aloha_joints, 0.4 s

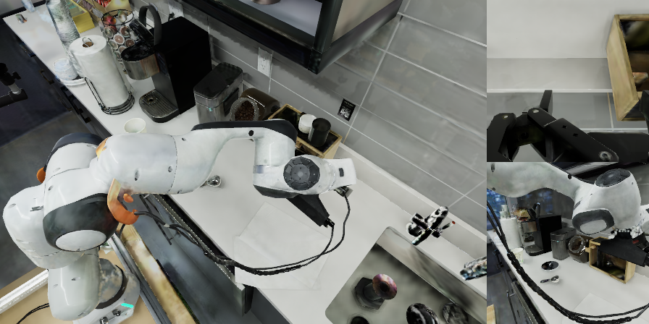R joints -18 11 -4 -108 40 152 -57, 699 -248 236, 64 5 -77, -7 100 0, 88. Camera 201 -421 956, 37 45 -81, 77 -64 0
[-0.323, 0.189, -0.061, -1.882, 0.693, 2.651, -0.989, 1.00]

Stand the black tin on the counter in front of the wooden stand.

[-0.232, 0.155, -0.060, -1.896, 0.546, 2.695, -0.769, 1.00]
